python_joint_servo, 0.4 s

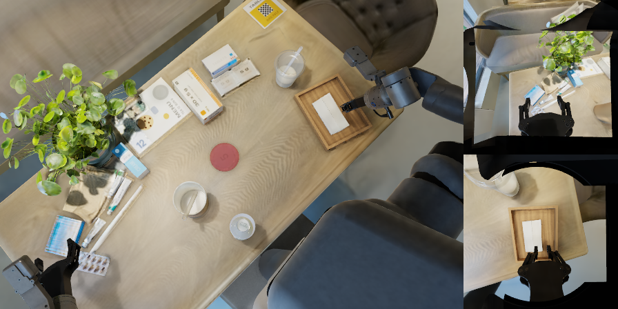R joints -71 51 37 -118 90 44 -29, 178 -470 90, 24 -10 -96, -36 -93 0, 25. L joints 9 26 -19 -116 -10 57 -34, 463 325 232, 77 -23 -60, -27 -96 1, 72. Camera 178 48 1066, 16 -18 -97, -75 -66 0
right.servo_j([-1.246, 0.883, 0.640, -2.065, 1.578, 0.767, -0.505])
right.gripper.move(0.025)
left.servo_j([0.152, 0.453, -0.338, -2.021, -0.175, 0.987, -0.597])
left.gripper.move(0.072)

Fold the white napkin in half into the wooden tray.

right.servo_j([-1.320, 0.749, 0.863, -2.186, 1.609, 0.940, -0.502])
right.gripper.move(0.026)
